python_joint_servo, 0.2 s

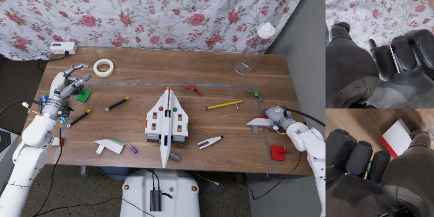R joints -56 -62 -5 -77 -55 20 19, 532 -547 14, 3 -27 -96, -100 6 -4, 48, tips -43 -140 234, -41 -200 237, -13 -144 135, 8 -147 132, 28 -154 129. L joints 70 49 -9 -107 -47 -3 -4, 575 288 348, 35 -94 3, 91 33 -26, 45, tips -64 139 226, -64 195 227, -25 147 126, -5 154 128, 13 161 121. Camera 149 4 947, 43 0 -90, 2 -100 1
right.servo_j([-0.980, -1.085, -0.091, -1.341, -0.956, 0.348, 0.326])
right.gripper.move(0.048)
right.move_thumb(-0.043, -0.140, 0.234)
right.move_index(-0.041, -0.200, 0.237)
right.move_middle(-0.013, -0.144, 0.135)
right.move_ring(0.008, -0.147, 0.132)
right.move_little(0.028, -0.154, 0.129)
left.servo_j([1.215, 0.854, -0.151, -1.871, -0.827, -0.049, -0.067])
left.gripper.move(0.045)
left.move_thumb(-0.064, 0.139, 0.226)
left.move_index(-0.064, 0.195, 0.227)
left.move_middle(-0.025, 0.147, 0.126)
left.move_ring(-0.005, 0.154, 0.128)
left.move_little(0.013, 0.161, 0.121)

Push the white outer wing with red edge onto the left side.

right.servo_j([-0.989, -1.097, -0.077, -1.355, -0.941, 0.349, 0.341])
right.gripper.move(0.001)
right.move_thumb(-0.043, -0.139, 0.234)
left.gripper.move(0.048)
left.move_index(-0.063, 0.194, 0.227)
